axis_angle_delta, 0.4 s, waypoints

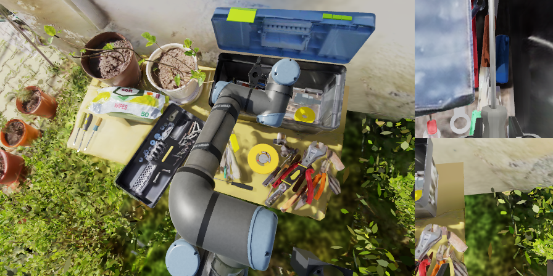R 379 -315 424, 49 1 -87, 1 -100 0, 88. L 680 98 115, 24 6 -97, 97 -3 24, 27. Camera 255 134 1118, 17 16 -97, 25 -96 -11

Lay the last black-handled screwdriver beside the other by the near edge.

left position: -4.7 -3.3 12.3; rotation: -0.18 0.92 -0.36 8.0; gripper: 0.0
